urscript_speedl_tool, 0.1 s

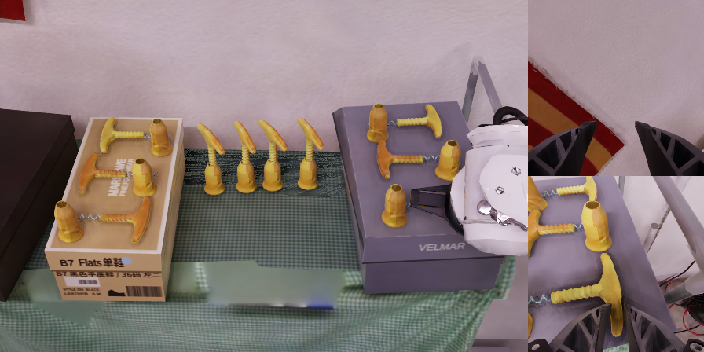R 242 589 530, 16 77 61, 98 -5 -19, 14. L -324 344 653, 26 16 95, 66 69 -30, 43. Camera 728, -1 70 72, 100 2 0

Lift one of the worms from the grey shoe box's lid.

speedl(in_tool([0.000, -0.004, 0.000, 0.00, 0.00, 0.00]), a=5) # right
rq_move(255) # right
speedl(in_tool([0.000, 0.000, 0.000, 0.00, 0.00, 0.00]), a=5) # left
rq_move(151) # left
